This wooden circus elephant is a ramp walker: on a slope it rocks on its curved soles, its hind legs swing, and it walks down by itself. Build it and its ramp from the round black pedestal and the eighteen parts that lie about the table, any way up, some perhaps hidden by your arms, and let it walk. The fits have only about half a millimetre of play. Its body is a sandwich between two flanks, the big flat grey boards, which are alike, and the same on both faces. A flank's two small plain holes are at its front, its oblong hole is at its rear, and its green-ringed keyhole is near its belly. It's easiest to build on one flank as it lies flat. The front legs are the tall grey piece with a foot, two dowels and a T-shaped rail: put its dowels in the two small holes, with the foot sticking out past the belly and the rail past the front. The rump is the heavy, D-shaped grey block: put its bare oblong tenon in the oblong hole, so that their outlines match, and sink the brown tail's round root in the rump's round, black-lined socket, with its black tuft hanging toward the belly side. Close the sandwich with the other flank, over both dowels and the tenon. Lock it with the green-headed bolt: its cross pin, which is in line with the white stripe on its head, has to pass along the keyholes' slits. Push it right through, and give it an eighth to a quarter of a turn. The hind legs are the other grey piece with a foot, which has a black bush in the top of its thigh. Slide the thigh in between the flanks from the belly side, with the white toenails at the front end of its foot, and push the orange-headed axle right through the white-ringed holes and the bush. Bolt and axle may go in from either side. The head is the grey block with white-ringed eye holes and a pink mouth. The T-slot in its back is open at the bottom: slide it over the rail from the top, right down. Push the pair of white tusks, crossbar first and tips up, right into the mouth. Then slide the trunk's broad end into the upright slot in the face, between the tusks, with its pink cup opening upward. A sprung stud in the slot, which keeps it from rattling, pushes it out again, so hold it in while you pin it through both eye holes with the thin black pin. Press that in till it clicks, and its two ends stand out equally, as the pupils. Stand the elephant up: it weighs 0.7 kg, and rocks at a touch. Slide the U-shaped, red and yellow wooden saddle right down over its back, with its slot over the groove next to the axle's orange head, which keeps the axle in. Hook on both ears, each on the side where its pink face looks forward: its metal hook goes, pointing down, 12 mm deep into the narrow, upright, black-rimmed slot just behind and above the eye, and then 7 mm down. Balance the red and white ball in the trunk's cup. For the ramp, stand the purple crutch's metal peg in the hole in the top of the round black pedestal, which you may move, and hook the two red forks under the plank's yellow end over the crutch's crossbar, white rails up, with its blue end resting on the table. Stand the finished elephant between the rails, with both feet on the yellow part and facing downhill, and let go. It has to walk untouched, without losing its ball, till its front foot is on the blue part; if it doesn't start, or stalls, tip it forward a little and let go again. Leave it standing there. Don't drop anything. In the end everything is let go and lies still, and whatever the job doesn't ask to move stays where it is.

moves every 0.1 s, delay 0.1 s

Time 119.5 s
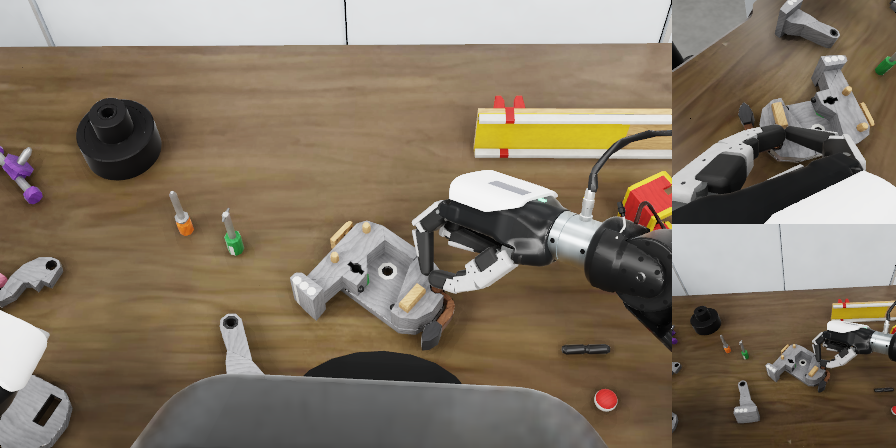C558 R509702357435568466445489583000e590676297 L402707332476596511533497594094e381672242

L497510500
L499510500
L499507500
L499507500
L499507500
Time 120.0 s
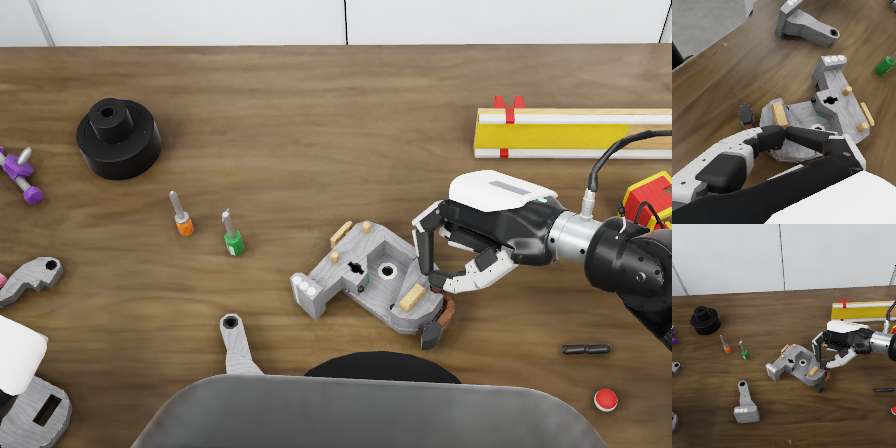C558 R509702357435568466445489583000e590676297 L401711332475596511532497595094e382673242

L499508500
L499506500
L500503500499500500485
L500502499499500500485
L500502499499500500493
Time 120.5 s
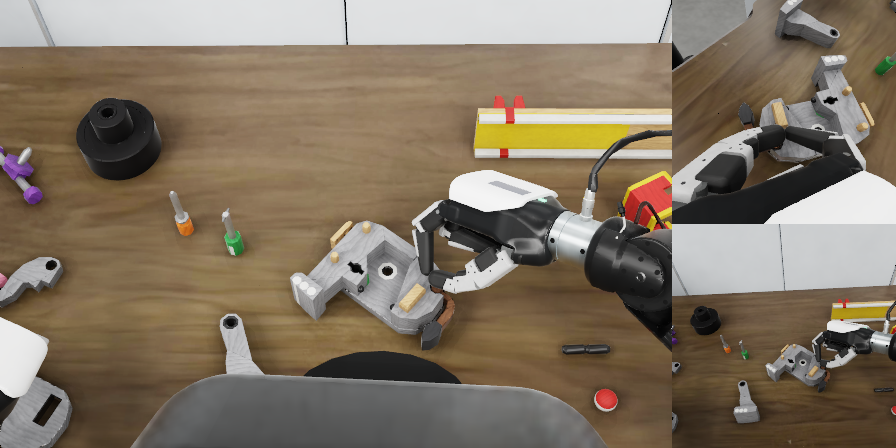C558 R509702357435568466445489583000e590676297 L400712333475596511532497595086e383674241

L500503500
L500503500
L500503499
L500503499499500500490
L500503499499500500490
L500503499
L501503499
